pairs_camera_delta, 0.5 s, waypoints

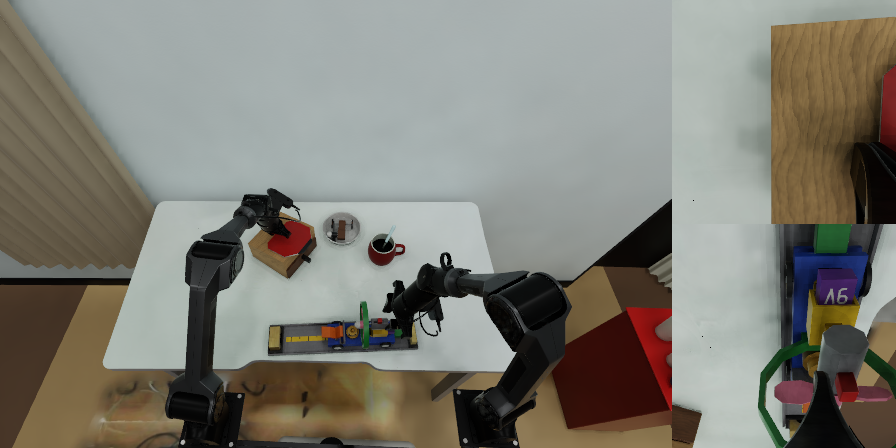R 139 247 941, -34 56 76, 5 82 -57, 42. L -191 18 1152, 9 30 95, 83 51 -24, 0. Camera 1065, -1 -57 -82

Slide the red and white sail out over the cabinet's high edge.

R: position x=+0 y=+0 z=+0 rotation rx=+0.0 ry=+0.1 rz=+0.0 grip=+1 | L: position x=+6 y=+3 z=-2 rotation rx=-0.4 ry=+0.4 rz=+0.5
